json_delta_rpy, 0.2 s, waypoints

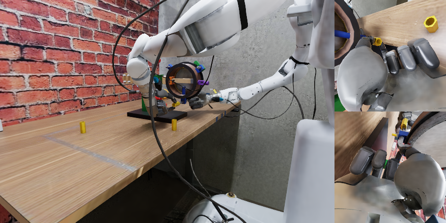R 459 -46 99, -1 100 -4, -88 1 47, 0, tips -54 -159 221, -55 -164 221, -30 -140 134, -6 -137 139, 10 -146 127. L 449 92 87, -61 -77 -18, 27 2 -96, 15, tips -55 158 215, -56 184 217, -28 153 120, -7 157 116, 12 161 110. Camera 28 820 242, 52 -83 -22, -85 -53 0

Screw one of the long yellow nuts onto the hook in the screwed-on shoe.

{"right": {"position": {"x": 0.0, "y": -0.2, "z": 0.0}, "thumb": {"thumb_x": -0.1, "thumb_y": 0.1, "thumb_z": 0.1}, "index": {"index_x": 0.1, "index_y": 0.2, "index_z": -0.1}, "middle": {"middle_x": 0.0, "middle_y": -0.1, "middle_z": -0.2}}, "left": {"position": {"x": -0.4, "y": -7.1, "z": 4.7}, "rotation": {"roll": 2.0, "pitch": 0.6, "yaw": -0.1}, "grip": 0.00, "thumb": {"thumb_x": -0.1, "thumb_y": -0.2, "thumb_z": 0.1}, "index": {"index_x": 0.1, "index_y": -0.2, "index_z": -0.1}, "middle": {"middle_x": 0.0, "middle_y": 0.1, "middle_z": -0.1}, "ring": {"ring_x": 0.0, "ring_y": -0.1, "ring_z": 0.1}}}
